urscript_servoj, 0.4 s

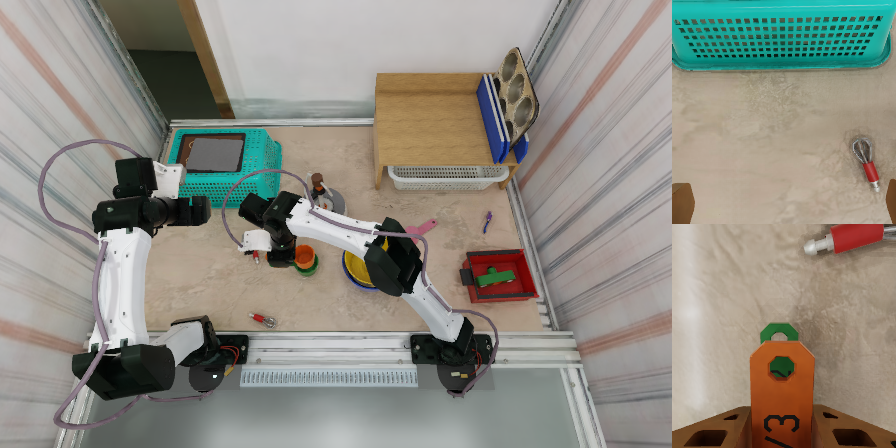R joints 62 131 118 -68 -5 -31, 223 127 77, 0 17 -98, 100 4 1, 21. L joints 9 63 70 -63 6 8, 272 331 239, 56 0 -83, 0 -100 0, 82. Camera -168 -28 960, 48 1 -88, 0 -100 -1
servoj([1.0798, 2.2876, 2.0603, -1.1820, -0.0805, -0.5331]) # right
rq_move(198) # right
servoj([0.1589, 1.0929, 1.2222, -1.0998, 0.1012, 0.1310]) # left
rq_move(31) # left

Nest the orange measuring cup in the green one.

servoj([1.0758, 2.2687, 2.0278, -1.1583, -0.0895, -0.5608]) # right
rq_move(253) # right
rq_move(29) # left
